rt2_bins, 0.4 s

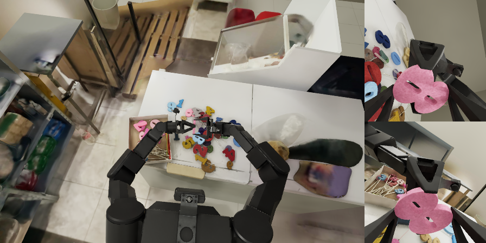R 491 -19 163, -1 100 0, 87 0 49, 73. L 491 -6 163, 11 -99 0, -35 -4 94, 74. Camera 6 22 1140, 46 3 -89, 8 -100 1

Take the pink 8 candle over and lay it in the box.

0 128 120 128 128 128 127 36 128 129 129 127 128 128 82
